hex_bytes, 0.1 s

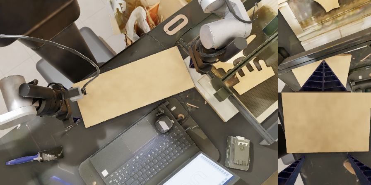R -258 845 121, 32 94 12, 35 0 -94, 103. L 208 801 274, -5 100 -1, 29 1 -96, 0. Camera 863, 0 98 20, 100 0 0

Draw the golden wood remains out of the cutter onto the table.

80080080080180A8000018647AF7727EB81D975D85
